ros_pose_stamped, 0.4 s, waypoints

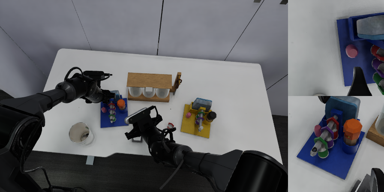R 299 72 182, 61 46 -64, 58 -81 -2, 12. L 378 235 158, 22 1 -98, 8 -100 1, 39. Camera 83 24 858, 42 4 -91, 9 -100 0
right_pose: {position: {x: 0.2991, y: 0.0719, z: 0.1822}, orientation: {x: -0.864, y: -0.273, z: -0.399, w: 0.139}}
right_gripper: {position: 0.0123}
left_pose: {position: {x: 0.3777, y: 0.2355, z: 0.1579}, orientation: {x: 0.993, y: 0.039, z: 0.110, w: 0.000}}
left_gripper: {position: 0.0386}

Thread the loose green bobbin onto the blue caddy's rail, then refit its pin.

right_pose: {position: {x: 0.3015, y: 0.1375, z: 0.1790}, orientation: {x: -0.844, y: -0.332, z: -0.388, w: 0.166}}
right_gripper: {position: 0.0051}
left_pose: {position: {x: 0.4244, y: 0.2727, z: 0.1781}, orientation: {x: 0.989, y: -0.008, z: 0.149, w: 0.003}}
left_gripper: {position: 0.0391}
